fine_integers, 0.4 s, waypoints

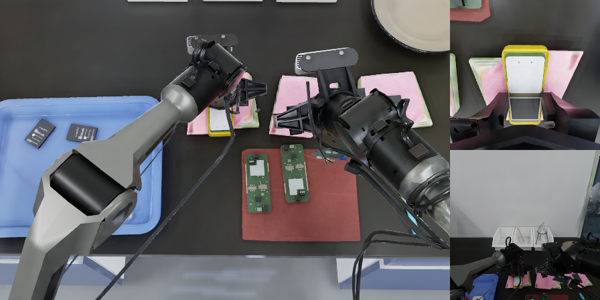R 354 -142 164, 53 9 -85, -16 99 0, 61. L 436 14 43, 29 0 -96, -4 100 -1, 41. Camera 5 -2 854, 38 1 -93, 0 -100 -1
35399,-14200,16436,-2090,25729,619,6149,43630,1443,4302,-572,28445,-23,4101

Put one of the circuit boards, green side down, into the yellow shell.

35395,-14197,16434,-2083,25740,631,6180,43622,1453,4184,-571,28445,-21,5193
